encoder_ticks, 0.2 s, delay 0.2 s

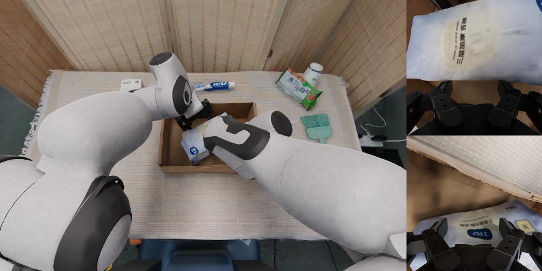R joints 5 11 11 -142 52 158 80, 483 -97 86, 13 37 -92, -41 86 29, 76. L joints -20 32 1 -103 -28 130 105, 584 -20 89, -15 -32 -94, -52 83 -20, 68. Camera 203 -33 852, 40 0 -92, 1 -100 0
2100,2172,2175,432,2634,3850,2955,76,1816,2416,2064,871,1727,3531,3242,68

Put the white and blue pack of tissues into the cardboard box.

2096,2222,2184,469,2673,3884,2907,76,1831,2451,2047,892,1698,3550,3272,68
